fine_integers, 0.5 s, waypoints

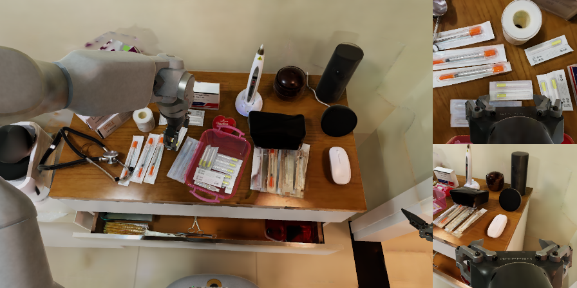R 294 -463 165, 73 31 -60, 37 -93 -3, 102. L 512 111 16, 3 1 -100, 94 -34 2, 81. Camera 91 -9 852, 44 1 -90, 3 -100 0
29400,-46296,16538,-26041,-4799,-12880,10180,51248,11121,1622,25678,17985,436,8102

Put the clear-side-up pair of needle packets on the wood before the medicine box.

29400,-46296,16538,-26041,-4799,-12880,10180,51345,11145,1643,25627,17961,556,9105
